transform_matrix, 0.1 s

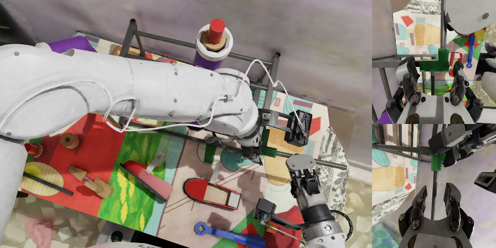R 364 -225 248, 83 45 -34, 28 19 94, 44. L 389 -144 233, -1 -50 -86, -100 -5 4, 86. Camera 221 -5 960, 21 7 -98, 30 -95 0
right matrix: -0.483 0.282 0.829 0.364 0.875 0.189 0.446 -0.225 -0.031 0.941 -0.338 0.248; gripper: 0.044
left matrix: 0.066 -0.998 -0.009 0.389 -0.862 -0.052 -0.504 -0.144 0.503 0.041 -0.863 0.233; gripper: 0.086

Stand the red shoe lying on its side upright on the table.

right matrix: -0.483 0.281 0.830 0.341 0.875 0.188 0.445 -0.237 -0.031 0.941 -0.336 0.258
left matrix: 0.067 -0.998 -0.007 0.389 -0.862 -0.054 -0.504 -0.128 0.502 0.040 -0.864 0.258; gripper: 0.087
